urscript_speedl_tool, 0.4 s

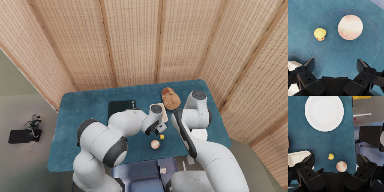R 266 954 442, 2 100 0, 1 0 -100, 85. L 76 1157 485, 0 100 0, -80 0 -59, 85. Camera 1262, 0 82 57, 100 0 0

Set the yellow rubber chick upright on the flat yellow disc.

speedl(in_tool([0.000, 0.000, 0.000, 0.00, 0.00, 0.00]), a=5) # right
rq_move(0) # right
speedl(in_tool([0.037, -0.084, 0.006, -0.10, 0.28, 0.60]), a=5) # left
rq_move(57) # left
